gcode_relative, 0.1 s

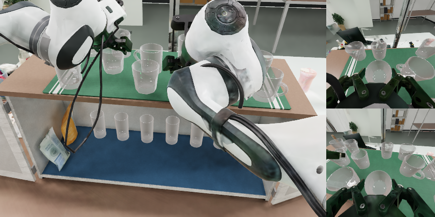R 508 -37 525, 73 12 -68, 18 -98 1, 88. L 610 205 526, 72 -5 -69, -7 -100 -1, 87. Camera -177 1 903, 79 3 -61, 6 -100 2

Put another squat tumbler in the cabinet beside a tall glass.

T1 G91 G1 X-0.5 Y0.0 Z0.1
T2 G91 G1 X0.0 Y0.0 Z0.0 A0.0 B0.0 C0.0 S87.6
